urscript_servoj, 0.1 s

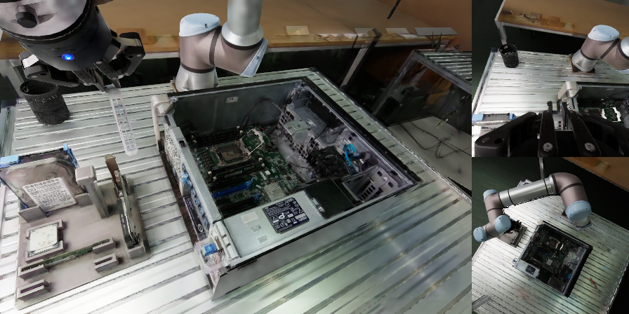R joints 45 -75 77 -61 -106 -40, 360 -278 297, -57 19 -80, 6 98 18, 17. Camera 721 -275 515, -55 39 -73, 43 89 16
servoj([0.7813, -1.3006, 1.3461, -1.0563, -1.8436, -0.7041])
rq_move(204)

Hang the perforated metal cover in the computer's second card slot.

servoj([0.7494, -1.0914, 1.0982, -0.7387, -1.6981, -0.4742])
rq_move(255)
